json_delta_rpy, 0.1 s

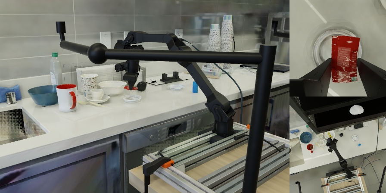R 461 123 73, 14 0 -99, 73 -67 10, 32. Camera -594 855 397, 76 -59 -28, -61 -79 0

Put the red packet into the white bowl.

{"arm": {"position": {"x": 17.5, "y": 1.2, "z": 1.9}, "rotation": {"roll": 2.2, "pitch": -3.8, "yaw": -3.9}, "grip": 0.31}}
